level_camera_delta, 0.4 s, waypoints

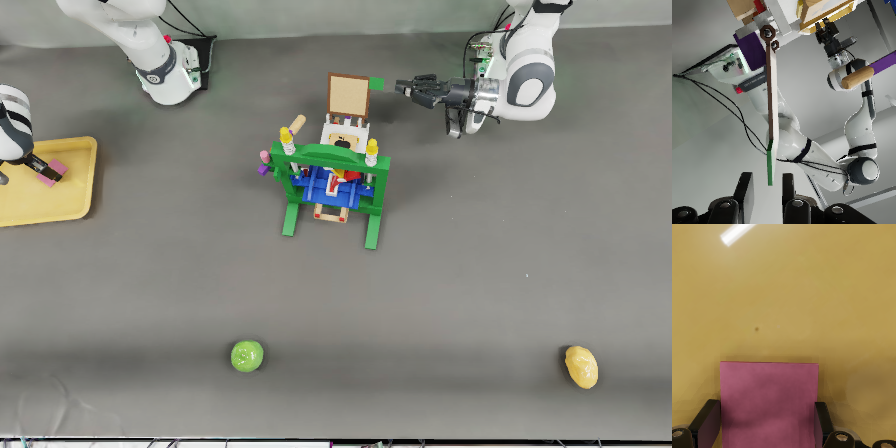R -890 1047 528, 0 100 0, -83 0 55, 61. L 127 841 640, -98 1 17, -16 -42 -89, 20. Camera 1061, -4 95 32, 100 4 0

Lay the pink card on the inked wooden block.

R499499501500501501460 L500500500500500500501
